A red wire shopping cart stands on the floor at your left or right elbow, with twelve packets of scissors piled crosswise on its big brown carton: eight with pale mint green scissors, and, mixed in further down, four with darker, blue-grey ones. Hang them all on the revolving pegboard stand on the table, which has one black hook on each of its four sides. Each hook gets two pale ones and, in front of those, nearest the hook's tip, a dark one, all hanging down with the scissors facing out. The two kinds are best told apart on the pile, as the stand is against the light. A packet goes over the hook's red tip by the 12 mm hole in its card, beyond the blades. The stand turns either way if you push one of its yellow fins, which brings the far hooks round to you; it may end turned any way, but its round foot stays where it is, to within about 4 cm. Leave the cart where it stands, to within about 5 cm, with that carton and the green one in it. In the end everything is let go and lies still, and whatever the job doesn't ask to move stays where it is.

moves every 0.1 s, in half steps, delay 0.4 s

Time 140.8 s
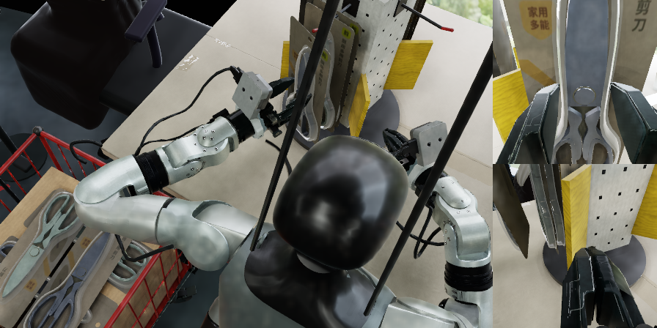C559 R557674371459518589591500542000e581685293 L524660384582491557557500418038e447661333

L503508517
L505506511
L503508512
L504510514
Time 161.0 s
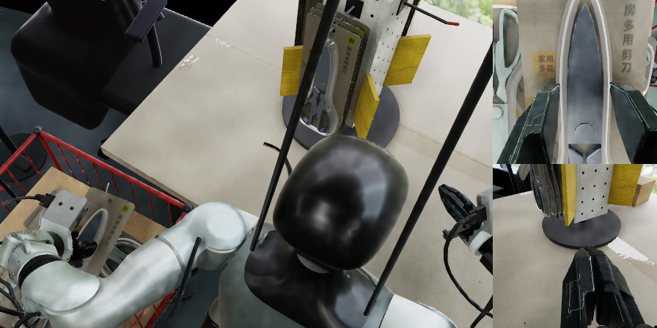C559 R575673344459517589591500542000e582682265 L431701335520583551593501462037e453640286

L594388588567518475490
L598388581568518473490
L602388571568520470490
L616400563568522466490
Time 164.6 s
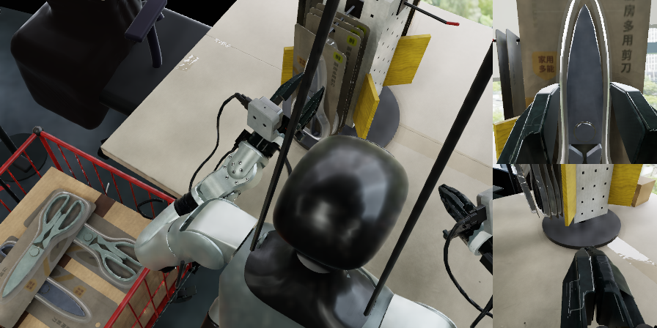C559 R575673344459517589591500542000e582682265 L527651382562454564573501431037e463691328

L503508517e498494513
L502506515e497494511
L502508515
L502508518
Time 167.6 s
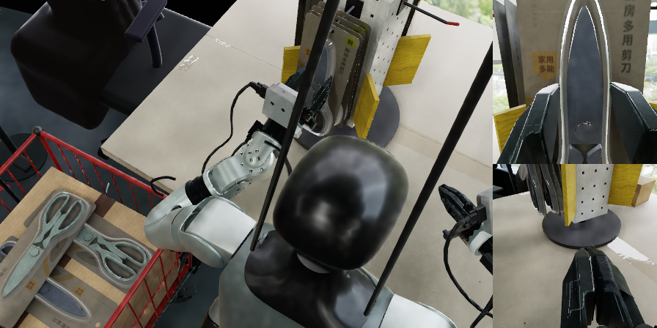C559 R575673344459517589591500542000e582682265 L531655390558466574579501439037e466690336

L489486486511510491490
L491488489509506495490
L493490488505504497490
L492490486
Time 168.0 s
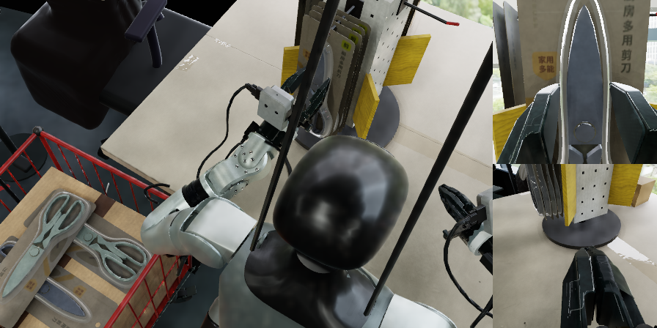C559 R575673344459517589591500542000e582682265 L530655388561460568574499433037e465690333

L494492487
L494490483
L495488480
L496488482
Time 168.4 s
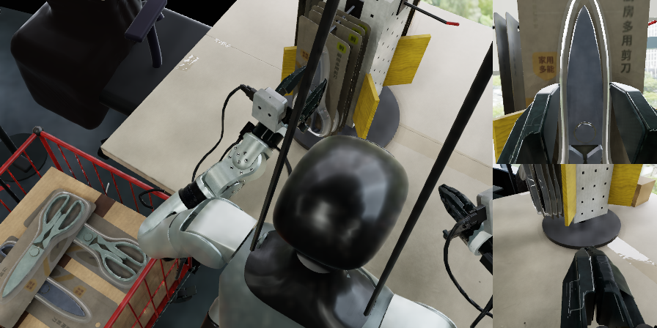C559 R575673344459517589591500542000e582682265 L529654387562457566573500432037e464690332

L496490482
L496492482e485488498
L497492483e486488499
L498494482
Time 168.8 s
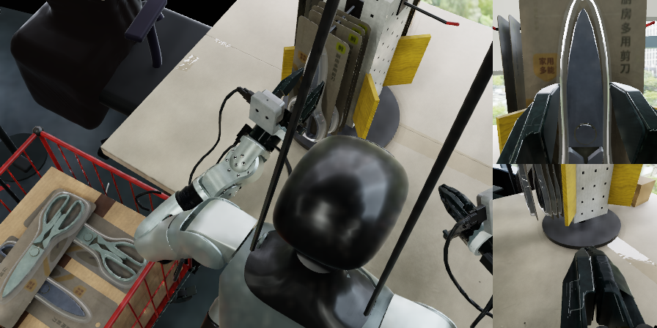C559 R575673344459517589591500542000e582682265 L528653385562457566573500432037e462690330

L498500482
L498500485
L500496488
L499496491
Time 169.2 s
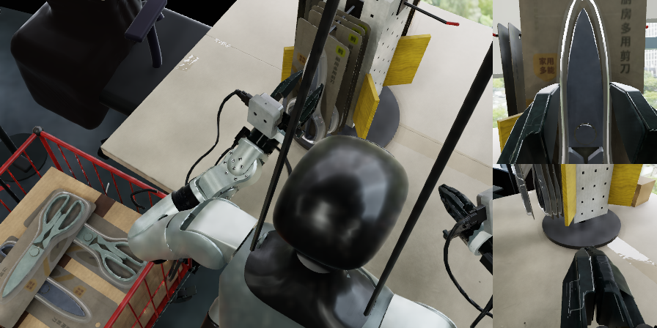C559 R575673344459517589591500542000e582682265 L527653383562457566573501432037e461688330

L500496493
L500496493
L500496493
L500498496
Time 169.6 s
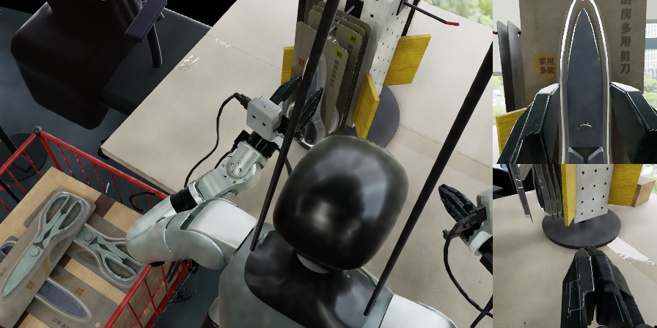C559 R575673344459517589591500542000e582682265 L527653382562457566573500431037e460688329

hold
hold
hold
hold
R468500517500510500500 L491502496500504500490
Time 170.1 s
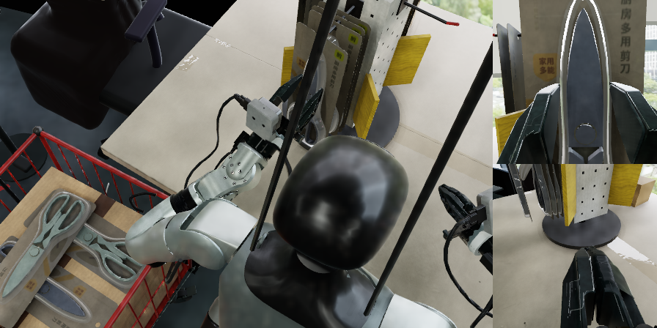C559 R575673344459517589591500542000e582682265 L527652381562456565573500431037e460688329

R438500536498518501500 L481502493500510500490
R401502556499522503500 L467500499500512500490
R391508564497526502500 L460496508501514497490
R391514567494526501500 L459494513501510497490
R396518564492524498500e446528627 L461494517501508497490
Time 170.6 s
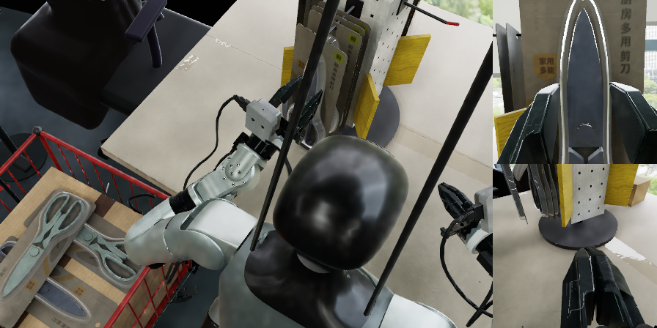C559 R572673347465516592593499536000e580684269 L526654380564456564571501430037e458687327

R409520565491522496500e442512608 L468494517502506499490
R416520565492520495500 L474496516
R442518570493512497500 L484496512
R469514573495506496500 L491496508
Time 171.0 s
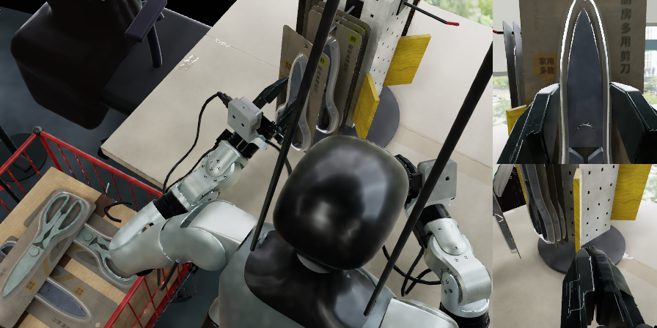C559 R555671359481514597598502519000e574691287 L520654381568456559566501425037e455685324

R485506568 L494496506
R485504560 L495496503
R487500548 L495496503
R492498540 L497498502
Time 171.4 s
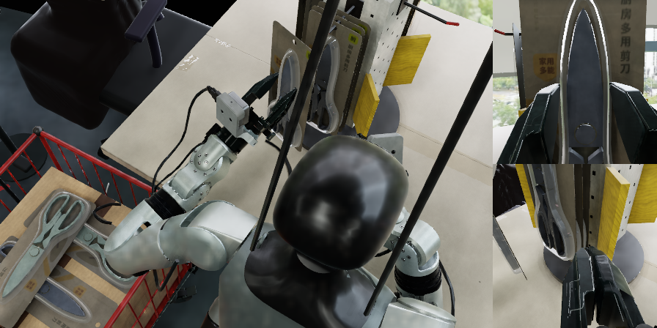C559 R545674373490518598600500510000e566691302 L517654383569456558565501424037e453683323

R502496522
R512494509
R527492502
R537492503
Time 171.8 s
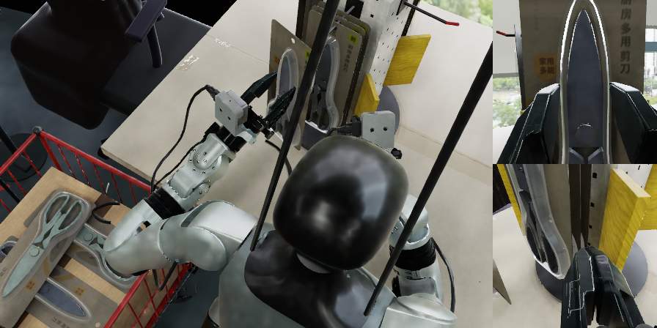C559 R545675380491520598600500509000e567688306 L516653383569456558565501424037e453683323

R550492509503496501500
R560492515503494501500
R576492529
R575490539503496501500
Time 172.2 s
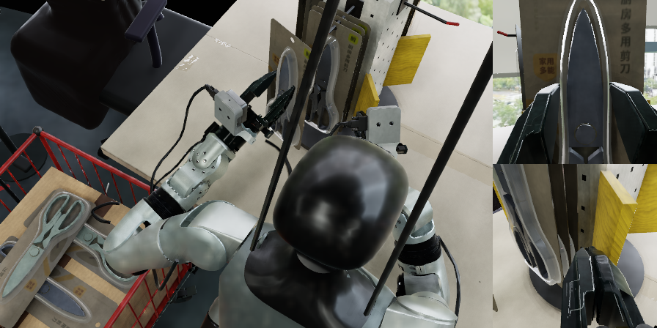C559 R550675382490519598600500510000e570687305 L516653383568456558565500424037e453683323

R573490551503494501500
R573490558504492500500 Le496492505
R563492569504492500500 Le496492505
R558492575503492498500
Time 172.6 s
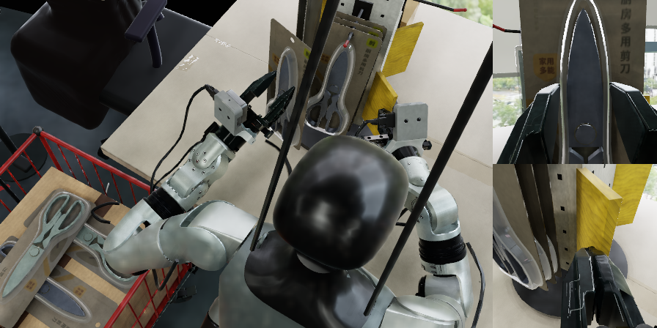C559 R560675385486520597599501514000e577683304 L516653383568456558565500424037e453683323

R543494574503492498500
R528496569503490498500
R517498555501492497500
R508500544501494497500
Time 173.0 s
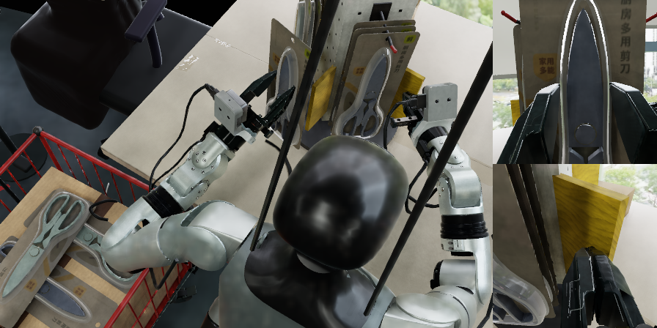C559 R573675397481519596598502519000e579674310 L516653383569456557565501424037e452682324

R517500508
R527498479
R536486452504496495500
R532476445505494497500
